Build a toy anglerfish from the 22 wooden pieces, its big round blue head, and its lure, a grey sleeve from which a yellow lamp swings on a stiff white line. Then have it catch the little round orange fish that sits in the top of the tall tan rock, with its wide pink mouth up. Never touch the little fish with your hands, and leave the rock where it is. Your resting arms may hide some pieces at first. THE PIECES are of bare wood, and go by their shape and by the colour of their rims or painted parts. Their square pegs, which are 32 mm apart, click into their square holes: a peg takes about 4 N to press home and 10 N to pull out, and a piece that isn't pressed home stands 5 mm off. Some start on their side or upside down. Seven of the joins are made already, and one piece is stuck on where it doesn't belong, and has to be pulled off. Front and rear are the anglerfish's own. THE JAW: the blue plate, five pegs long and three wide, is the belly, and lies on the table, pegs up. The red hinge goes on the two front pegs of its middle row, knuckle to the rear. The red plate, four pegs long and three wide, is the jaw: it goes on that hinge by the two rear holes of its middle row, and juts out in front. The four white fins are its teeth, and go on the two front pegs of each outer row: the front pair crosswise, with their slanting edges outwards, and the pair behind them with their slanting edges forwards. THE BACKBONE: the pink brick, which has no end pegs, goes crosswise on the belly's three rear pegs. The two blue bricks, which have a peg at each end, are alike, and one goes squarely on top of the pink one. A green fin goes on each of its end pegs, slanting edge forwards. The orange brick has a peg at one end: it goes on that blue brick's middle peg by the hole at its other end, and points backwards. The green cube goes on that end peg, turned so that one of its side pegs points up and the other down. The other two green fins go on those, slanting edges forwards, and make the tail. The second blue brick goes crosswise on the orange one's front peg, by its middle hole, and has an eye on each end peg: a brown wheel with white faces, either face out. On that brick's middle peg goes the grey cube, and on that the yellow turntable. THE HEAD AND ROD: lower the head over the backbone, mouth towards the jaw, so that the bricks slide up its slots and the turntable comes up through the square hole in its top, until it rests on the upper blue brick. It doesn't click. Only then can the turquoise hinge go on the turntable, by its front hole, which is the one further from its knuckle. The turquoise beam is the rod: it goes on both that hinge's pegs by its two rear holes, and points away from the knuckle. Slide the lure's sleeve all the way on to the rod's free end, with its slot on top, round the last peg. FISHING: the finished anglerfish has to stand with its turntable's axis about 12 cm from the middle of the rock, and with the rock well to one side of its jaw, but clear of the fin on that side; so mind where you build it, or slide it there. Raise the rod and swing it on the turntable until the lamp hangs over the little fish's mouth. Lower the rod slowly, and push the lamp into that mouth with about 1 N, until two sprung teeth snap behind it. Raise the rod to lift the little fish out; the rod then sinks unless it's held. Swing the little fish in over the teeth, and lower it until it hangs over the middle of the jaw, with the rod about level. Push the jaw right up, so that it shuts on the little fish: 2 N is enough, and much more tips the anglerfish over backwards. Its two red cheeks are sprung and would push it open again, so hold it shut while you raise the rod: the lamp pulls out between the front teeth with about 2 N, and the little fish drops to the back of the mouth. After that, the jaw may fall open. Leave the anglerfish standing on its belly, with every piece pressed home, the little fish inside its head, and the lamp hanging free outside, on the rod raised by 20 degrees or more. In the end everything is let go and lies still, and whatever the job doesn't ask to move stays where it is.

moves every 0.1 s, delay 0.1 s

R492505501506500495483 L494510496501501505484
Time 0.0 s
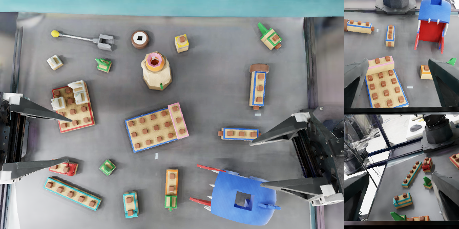C583 R537607244401504488490536593066 L452612253598522498498496400066

R483510502511501490483 L487519493502502511484
R476510504515501487491 L478524487503503516490
R474507505515500488500 L472524482505504519500
R482502504510500492500 L479516487506504514500
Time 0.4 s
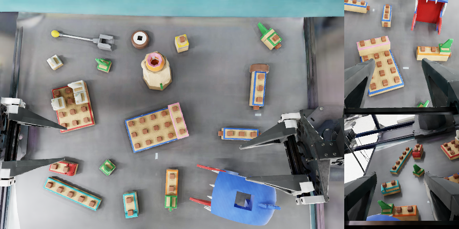C583 R533611244402516488493527596050 L448617251595532497498494400051

R481501504511499493500 L477506487506504513500
R477500504513498491500 L472500486504503514500
R480499504510499493500 L477497485503504511500
R479498505511497493500 L477504485504504512500
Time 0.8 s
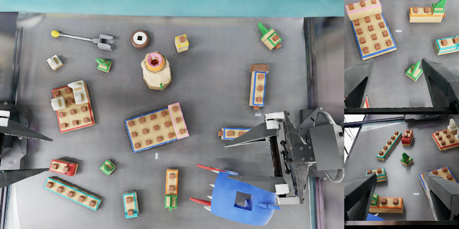C583 R526615245405530490495514599050 L438624246585552495496497400051

R475498506512496492500 L476511488504502515500
R479497505509497494500 L481508488504504511500
R478497505506496493500 L486515491504504512500
R475498505507495492500 L489524495504502514500
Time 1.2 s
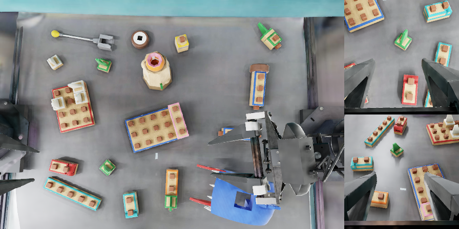C583 R518617245410543492490497599050 L429629240574567492490499401051

R479496504505496494500 L492521495503502512500
R479498504506495494500 L493527495504503514500
R476501504508492492500 L493535495504504517500
R480500505506494494500 L495530498504503514500
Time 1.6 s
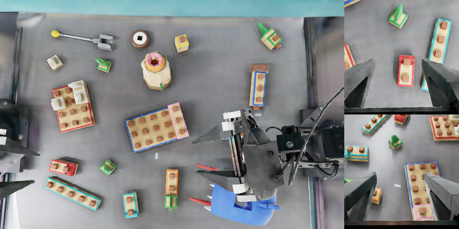C583 R512619246415552490483491598050 L426635238564576492488500401051

R480502505506493494500 L495531499503502514500
R480505504507491493500 L494536498503503516500
R483503504505493495500 L496530499503502514500
R486503504504493496500 L497527499502501513500
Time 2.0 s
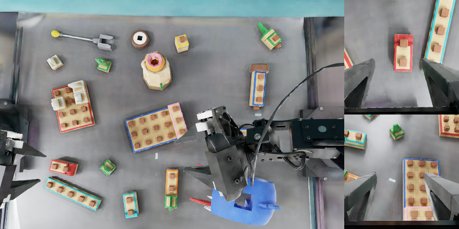C583 R504625247424564486469484594050 L423648237546589493483500401051

R488503503503493496500 L497526498502502512500
R490503503503493496500 L498525499502502511500
R491500503502494497500 L498521499502502509500
R494495502501497499500 L499513500502501506500
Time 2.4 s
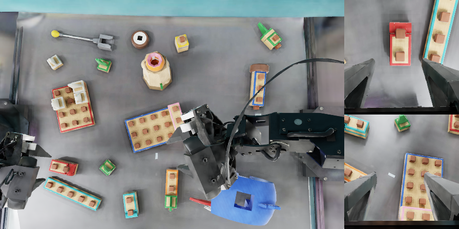C583 R501630247431570482459483589050 L422657236533594493482500402051

R494495502501497500500 L500511500501501504500
R494496502501496500500 L502510500
R493496502501496500500 L502510501501501502500
R494495503501496500500 L501510501501501503500
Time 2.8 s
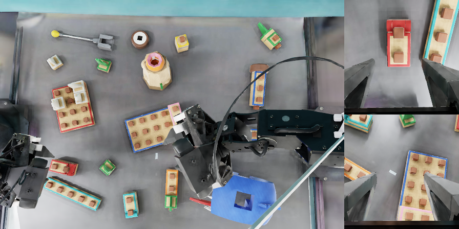C583 R500632247435573480454483587050 L422660236529596494481499402051

R494496503501496500500 L501509500501501503500
R494496503501496500500 L502509501
R494495503 L502508500501501502500
R495492503 L501506501
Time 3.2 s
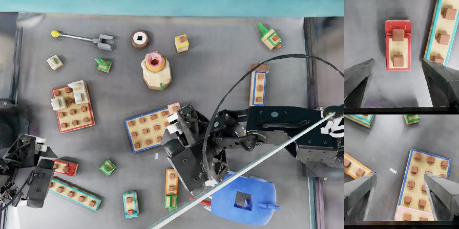C583 R498635247439576477448483584050 L423664235525597494480499402051

R497490502 L500502501
R497488502
R497488502
R497488502
R497488502
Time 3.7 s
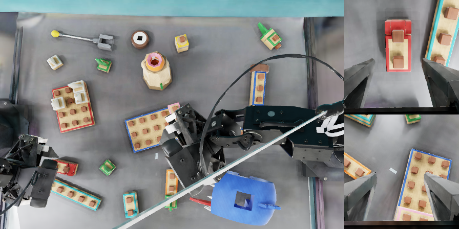C583 R498636247439576477448484584050 L423665235524597495480500402051

R499490502
R499491502
R500493501
R500496500
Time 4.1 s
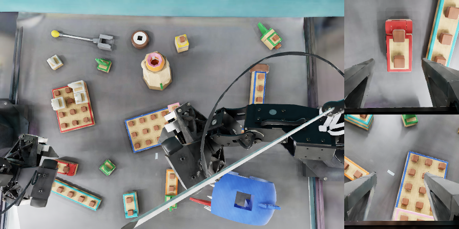C583 R497633248438575477449483584050 L423665236524597495480500402051

hold
hold
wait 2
L501503500
L501506500
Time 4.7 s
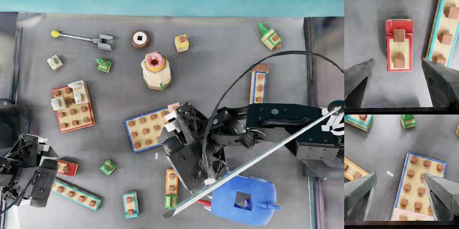C583 R497633248437574477449483584050 L423665236524597495480500402051

L501508500
L501508500
L501508500
L501509500
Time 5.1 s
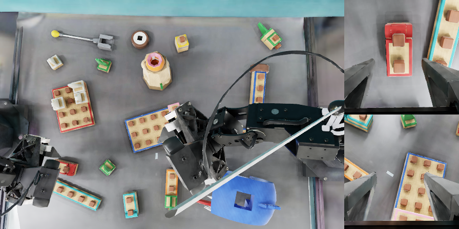C583 R497633248437574477449482584050 L424666235525597495479500402051

L501511500
L502513500
L502513500
L502513500
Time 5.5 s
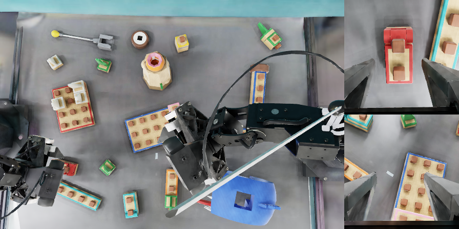C583 R497633248437574477449482584050 L425670235525597495479500402051

L501509500
L500509500
L500509501
L500509501
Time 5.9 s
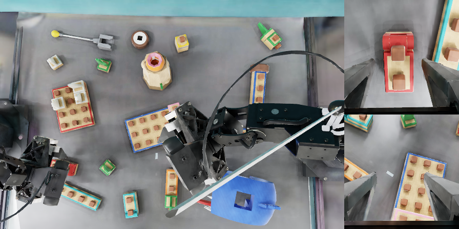C583 R497633248437574477449482584050 L426673235525597495479500402051

L500509501
L500510500
L500510501
L499507501
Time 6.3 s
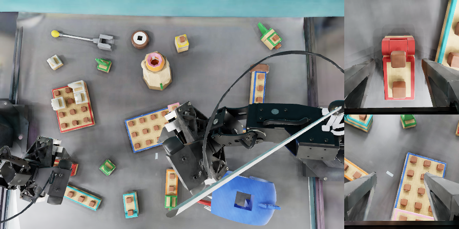C583 R497632248437574477449482584050 L426675235525597495479500402051

L498504501
L498503501
L498502501
L498502501
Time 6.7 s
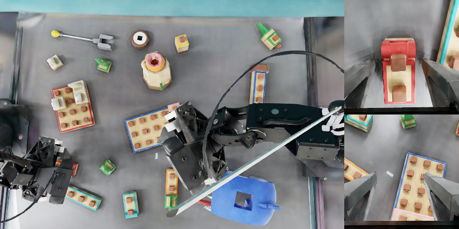C583 R497632248437574477449482584050 L427676235525597495479500402051

L497502501
L498501501
hold
hold
